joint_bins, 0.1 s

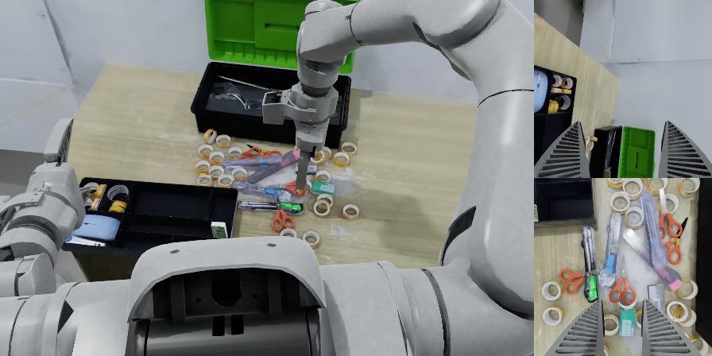R joints 25 -19 -138 -77 71 -41 40, 561 -148 67, 2 4 -100, 97 -24 1, 57. L joints 126 -12 -10 -167 -96 12 56, 440 266 277, 93 3 -36, 36 2 93, 119. Camera -169 -13 903, 65 -5 -76, -8 -100 0

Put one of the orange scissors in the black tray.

125 129 128 130 129 128 126 125 128 128 128 128 128 128 128 253
